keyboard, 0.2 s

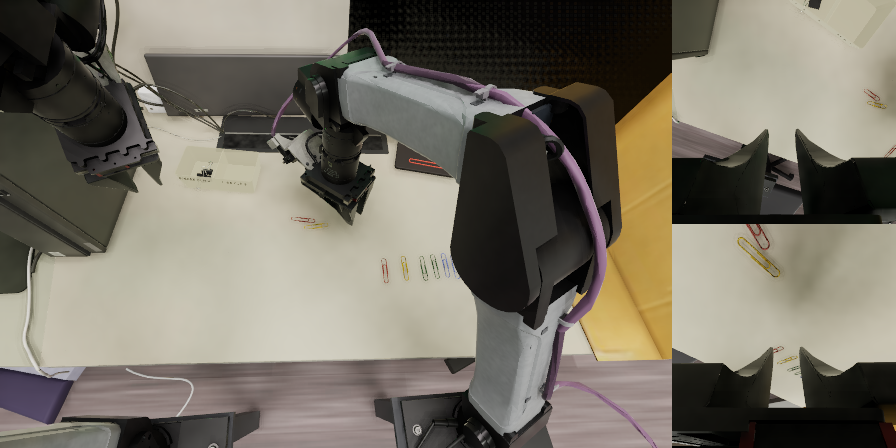R 50 468 285, -2 100 -3, 57 4 82, 27. L -239 330 248, -18 92 35, 90 1 44, 27. Camera 544, 4 87 49, 100 -5 0

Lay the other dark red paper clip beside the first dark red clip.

R> a24 f1 w6 q5 L> x1
